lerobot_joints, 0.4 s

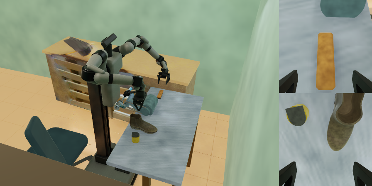R joints -81 77 -73 -115 -27 -64 -62, 307 -221 246, 0 0 -100, -9 100 0, 65. L joints -33 82 -63 -76 45 -48 -72, 317 344 98, 3 -82 -58, -100 -3 -1, 64. Camera 743 -1456 1250, -28 78 -56, 94 34 0
{"right_j1.pos": -80.8, "right_j2.pos": 76.7, "right_j3.pos": -73.0, "right_j4.pos": -115.1, "right_j5.pos": -27.0, "right_j6.pos": -63.6, "right_j7.pos": -61.6, "right_grip.pos": 72, "left_j1.pos": -33.4, "left_j2.pos": 82.1, "left_j3.pos": -63.0, "left_j4.pos": -75.5, "left_j5.pos": 45.0, "left_j6.pos": -48.0, "left_j7.pos": -71.5, "left_grip.pos": 71}

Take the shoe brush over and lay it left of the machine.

{"done": true}
